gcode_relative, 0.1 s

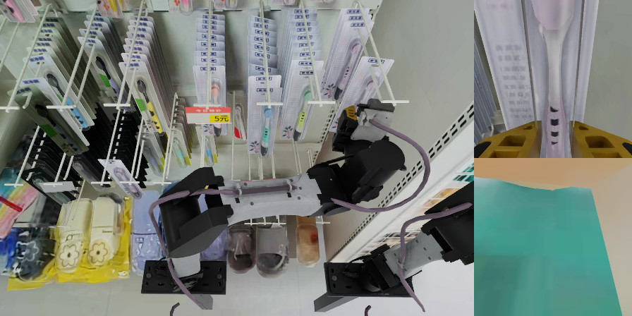R 270 -508 789, 83 -1 -56, -3 -100 -2, 94. L 276 -155 811, 99 -13 -4, -14 -99 -4, 18. Camera -151 80 1371, 49 2 -87, 1 -100 -2

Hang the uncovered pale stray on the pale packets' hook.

T1 G91 G1 X0.0 Y0.0 Z0.0 A0.0 B0.0 C0.0 S94.0
T2 G91 G1 X2.3 Y-0.3 Z-0.2 A0.2 B0.2 C0.4 S0.0
